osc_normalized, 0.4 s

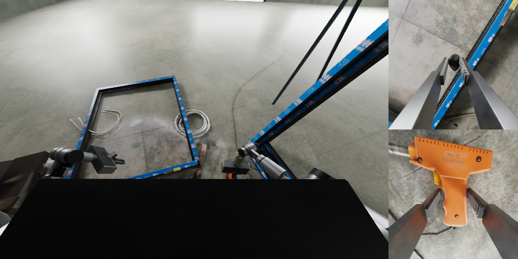R 365 -260 31, -17 1 -98, 9 100 -1, 44. L 409 438 212, 24 -24 -94, -71 -71 0, 20. Base. Camera 144 0 946, 57 0 -82, 0 -100 0

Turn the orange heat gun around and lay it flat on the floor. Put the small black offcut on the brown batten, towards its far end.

[0.009, -0.004, -0.043, -0.005, 0.000, 0.084, 1.00, 0.035, 0.008, 0.009, -0.005, -0.010, 0.011, 0.82, 0.000, 0.000, 0.000]
